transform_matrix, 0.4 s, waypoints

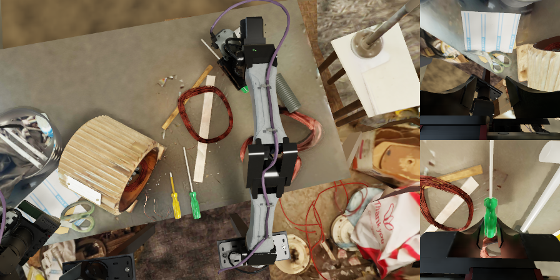R 510 -258 60, 28 20 -94, 55 -83 -2, 28. L 151 309 145, 27 24 -93, 65 -76 0, 73. Camera 219 -134 923, 14 -1 -99, -14 -99 0
right matrix: 0.787 0.552 0.278 0.510 0.513 -0.834 0.203 -0.258 0.343 -0.017 -0.939 0.060; gripper: 0.028
left matrix: 0.711 0.647 0.274 0.151 0.602 -0.762 0.237 0.309 0.362 -0.004 -0.932 0.145; gripper: 0.073

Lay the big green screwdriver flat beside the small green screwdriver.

right matrix: 0.779 0.556 0.290 0.511 0.517 -0.831 0.205 -0.256 0.355 -0.010 -0.935 0.074; gripper: 0.000
left matrix: 0.703 0.656 0.273 0.151 0.612 -0.755 0.238 0.309 0.362 -0.001 -0.932 0.144; gripper: 0.074
